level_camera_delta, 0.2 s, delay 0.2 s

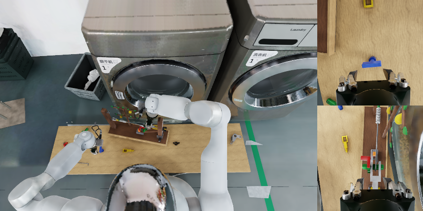R -90 1126 463, -18 98 2, 15 1 99, 45. L -452 1295 359, -9 99 13, -5 13 -99, 62. Camera 1491, -2 88 47, 100 2 0

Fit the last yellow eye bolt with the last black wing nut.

R493486457506470494508 L506491511518525515496
